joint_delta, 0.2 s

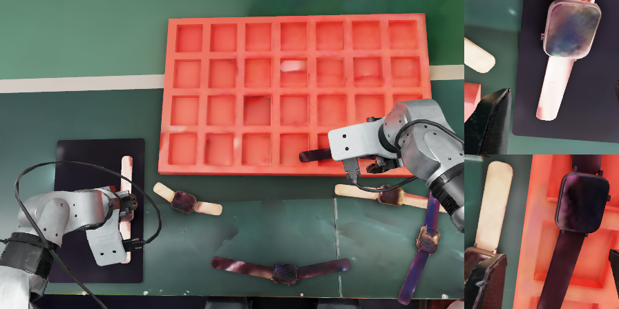R joints -84 -52 85 26 24 14 69, 337 -151 98, -1 18 -98, 99 13 2, 50. L joints -85 89 -93 7 43 -57 -36, 256 282 80, 16 6 -99, -18 98 3, 49. Camera 158 9 845, 24 9 -97, 0 -100 -9

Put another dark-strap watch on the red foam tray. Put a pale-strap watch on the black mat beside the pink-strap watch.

R509455508452483442502501 L501500495482407553428501
